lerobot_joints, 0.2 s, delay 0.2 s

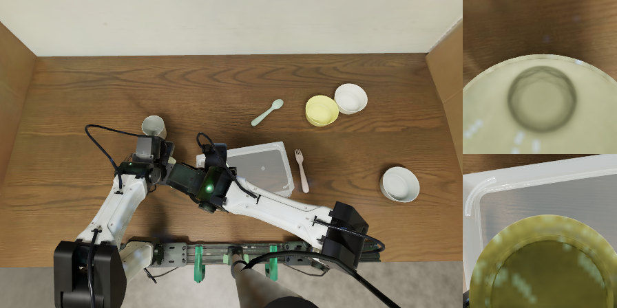R joints 66 100 85 -64 25 62, 217 50 175, 45 -3 -89, 0 -100 3, 62. L joints -6 75 39 -36 2 5, 255 224 71, 29 -5 -96, -16 -99 0, 92. Camera 33 15 910, 32 0 -95, -1 -100 0
{"right_j1.pos": 66.2, "right_j2.pos": 100.3, "right_j3.pos": 85.1, "right_j4.pos": -63.8, "right_j5.pos": 25.3, "right_j6.pos": 62.3, "right_grip.pos": 67, "left_j1.pos": -5.8, "left_j2.pos": 75.3, "left_j3.pos": 39.3, "left_j4.pos": -36.2, "left_j5.pos": 2.1, "left_j6.pos": 4.5, "left_grip.pos": 99}

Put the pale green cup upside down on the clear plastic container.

{"right_j1.pos": 66.1, "right_j2.pos": 100.6, "right_j3.pos": 83.4, "right_j4.pos": -62.4, "right_j5.pos": 24.4, "right_j6.pos": 61.7, "right_grip.pos": 84, "left_j1.pos": -5.8, "left_j2.pos": 75.3, "left_j3.pos": 39.3, "left_j4.pos": -36.1, "left_j5.pos": 2.1, "left_j6.pos": 4.5, "left_grip.pos": 37}
